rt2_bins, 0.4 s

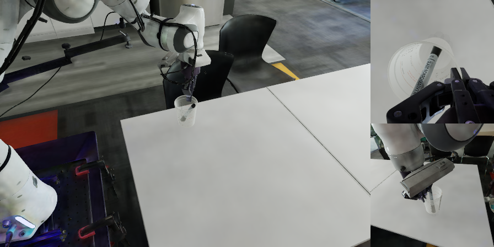R 586 255 136, -6 -12 -99, 62 78 -13, 5. Camera 297 -445 761, 26 65 -71, 93 -36 1

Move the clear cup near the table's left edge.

0 130 132 119 128 127 129 254
